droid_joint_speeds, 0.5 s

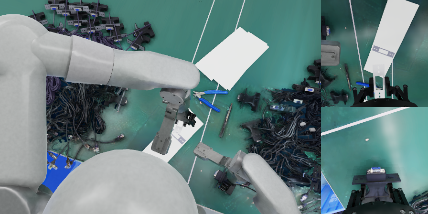R joints 16 51 -49 -120 -33 67 77, 264 -194 36, 1 3 -100, 97 -25 0, 41. L joints -108 16 121 -96 -7 -21 -56, 364 5 183, -1 -10 -99, 5 99 -10, 22. Camera 73 -26 1044, 34 12 -93, 32 -95 0

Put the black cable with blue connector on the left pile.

[-0.45, 0.15, 0.61, 0.00, 0.87, -0.62, -0.55, 1.00, -0.03, 0.00, -0.02, -0.08, 0.03, -0.01, 0.02, 0.86]
